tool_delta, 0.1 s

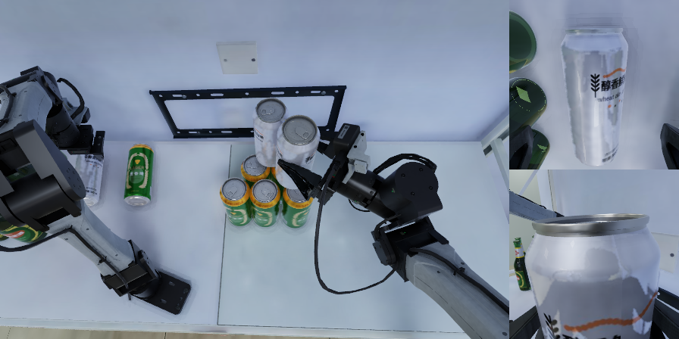R 48 470 284, -85 -10 52, 53 -1 85, 67. L -472 680 408, -18 98 -2, 98 18 11, 98. Camera 787, -4 88 47, 100 5 0

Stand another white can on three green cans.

R511501505499509494459 L500500500500500500501
